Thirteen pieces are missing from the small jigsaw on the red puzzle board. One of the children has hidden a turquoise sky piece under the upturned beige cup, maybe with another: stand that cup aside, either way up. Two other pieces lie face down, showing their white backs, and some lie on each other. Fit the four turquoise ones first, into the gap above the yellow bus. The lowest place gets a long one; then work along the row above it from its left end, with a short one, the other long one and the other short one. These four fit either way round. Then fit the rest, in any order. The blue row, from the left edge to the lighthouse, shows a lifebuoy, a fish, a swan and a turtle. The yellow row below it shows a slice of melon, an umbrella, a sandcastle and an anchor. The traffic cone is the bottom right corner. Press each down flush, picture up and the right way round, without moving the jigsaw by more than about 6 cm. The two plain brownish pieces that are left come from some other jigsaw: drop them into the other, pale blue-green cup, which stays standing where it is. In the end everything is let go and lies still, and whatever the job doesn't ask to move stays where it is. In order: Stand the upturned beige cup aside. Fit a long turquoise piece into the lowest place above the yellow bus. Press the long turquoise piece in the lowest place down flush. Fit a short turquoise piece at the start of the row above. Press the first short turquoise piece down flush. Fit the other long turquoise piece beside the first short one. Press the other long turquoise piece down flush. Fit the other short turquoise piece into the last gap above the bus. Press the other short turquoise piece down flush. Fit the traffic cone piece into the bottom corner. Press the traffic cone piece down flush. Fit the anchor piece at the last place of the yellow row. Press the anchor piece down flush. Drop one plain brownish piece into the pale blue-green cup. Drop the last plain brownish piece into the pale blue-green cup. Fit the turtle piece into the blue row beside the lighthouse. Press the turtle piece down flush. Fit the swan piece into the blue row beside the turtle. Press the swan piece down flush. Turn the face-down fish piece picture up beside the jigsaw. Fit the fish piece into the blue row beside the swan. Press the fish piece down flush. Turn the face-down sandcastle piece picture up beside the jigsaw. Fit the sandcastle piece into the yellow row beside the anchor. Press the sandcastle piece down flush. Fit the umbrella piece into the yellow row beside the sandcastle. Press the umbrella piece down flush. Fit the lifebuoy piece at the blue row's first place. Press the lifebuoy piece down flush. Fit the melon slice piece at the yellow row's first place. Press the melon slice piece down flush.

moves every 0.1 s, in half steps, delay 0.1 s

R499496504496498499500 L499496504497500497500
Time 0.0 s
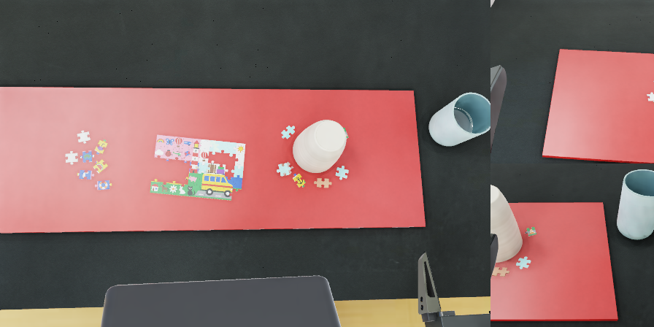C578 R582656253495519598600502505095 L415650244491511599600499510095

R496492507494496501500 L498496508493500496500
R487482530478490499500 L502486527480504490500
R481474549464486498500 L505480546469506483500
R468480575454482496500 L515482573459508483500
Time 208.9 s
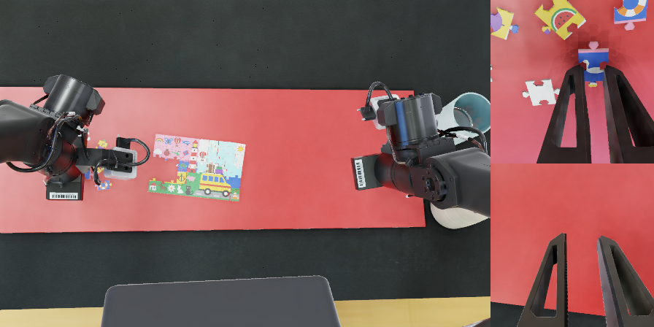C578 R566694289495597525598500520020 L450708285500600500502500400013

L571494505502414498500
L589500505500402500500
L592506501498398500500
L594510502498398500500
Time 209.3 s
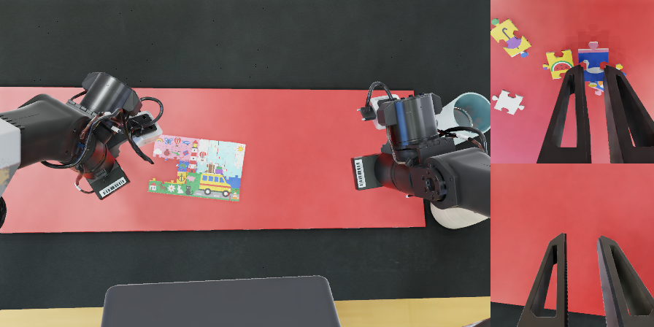C578 R566694289495597525598500520020 L463705287501600502564500424013

L592510501498398500500
L576510500498420502500
L560510498498442502500
L539514500498470502500
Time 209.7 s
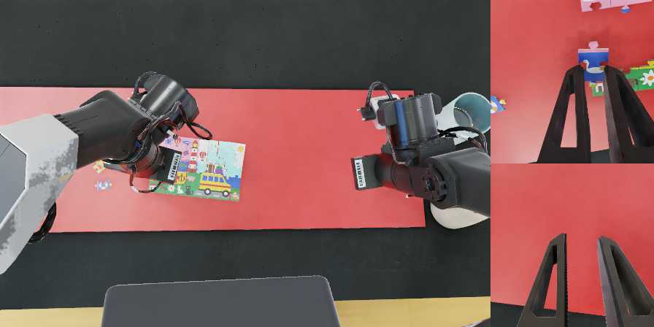C578 R566694289495597525598500520020 L479705287502600501598499482013

L526518503500494500500
L520520504
L520520504
L516516501
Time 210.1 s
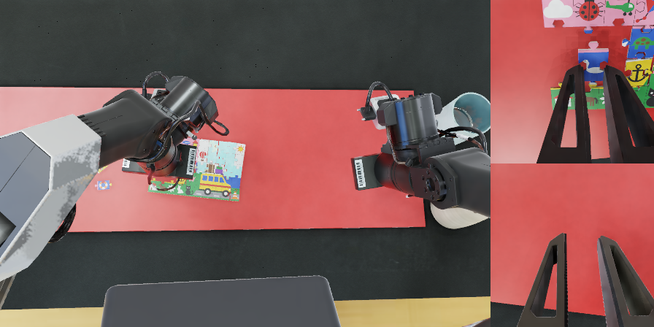C578 R566694289495597525598500520020 L484707288502600502599498490013

L509512498
L503508497
L502506498
L500504498
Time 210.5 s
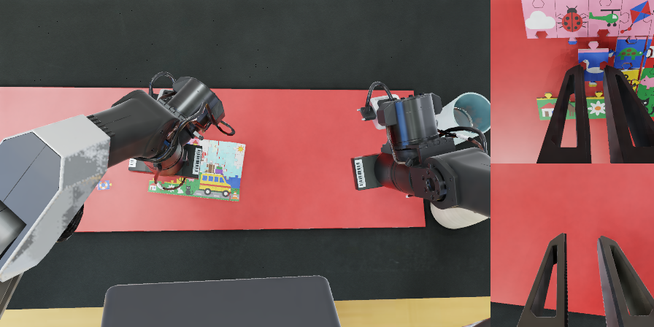C578 R566694289495597525598500520020 L486708289502600502599498490013

L500504498
L500504498
L500504498
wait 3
L494496499
L486492497500502500500
L488494497
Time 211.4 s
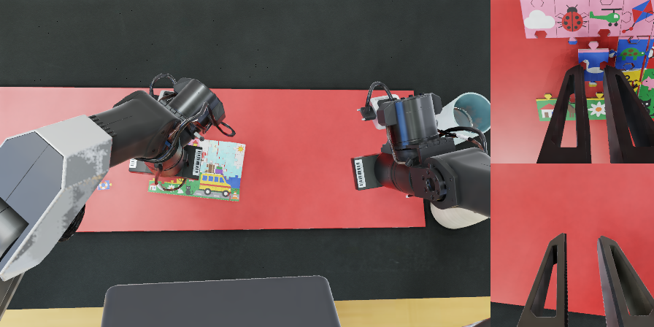C578 R566694289495597525598500520020 L485709288501600501599499489013

L494492501
L503498505
L511504506
L515508507
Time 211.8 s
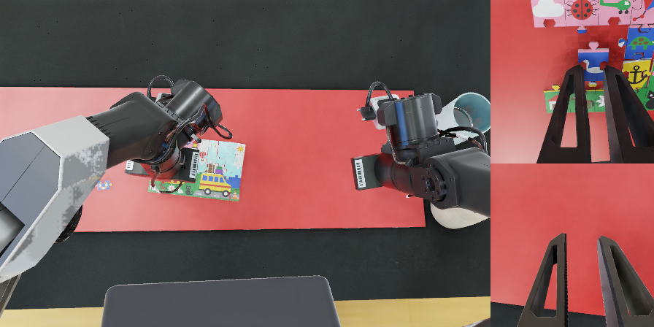C578 R566694289495597525598500520020 L485708288501600501599499489013

L513510507
L508508502
hold
hold
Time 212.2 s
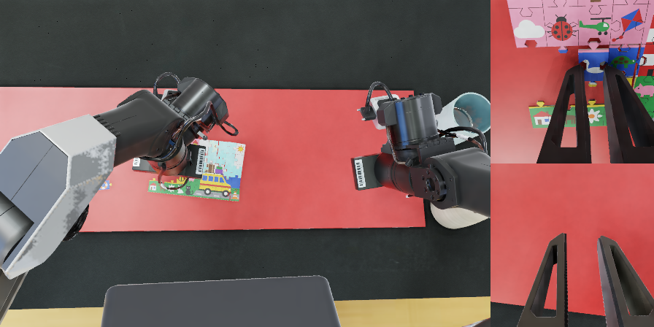C578 R566694289495597525598500520020 L487709289502600501599499489013

hold
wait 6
L500500500500500500514
hold
L500500500500500500496
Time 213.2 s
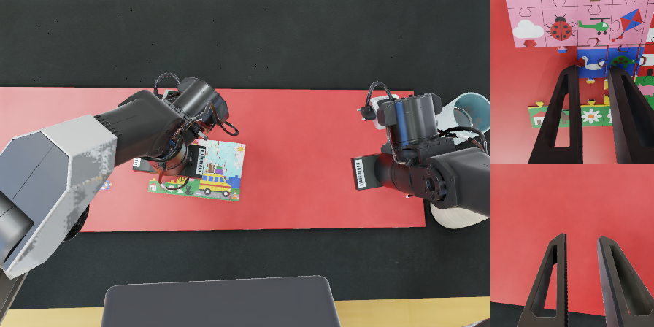C578 R566694289495597525598500520020 L487709289502600501599499489022

L500500500500500500491
hold
hold
hold
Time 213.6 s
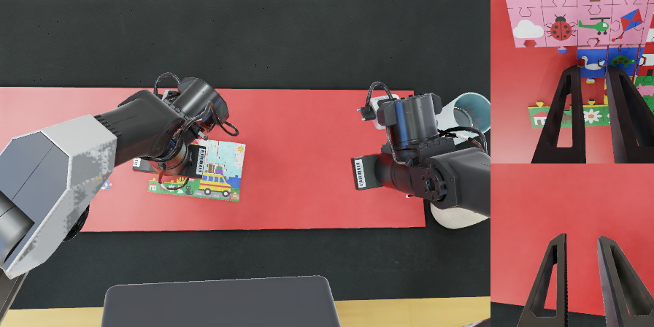C578 R566694289495597525598500520020 L487709289502600501599499489017

hold
L500498502
L500496502
L500494502502500498500
L500494502
L500496500
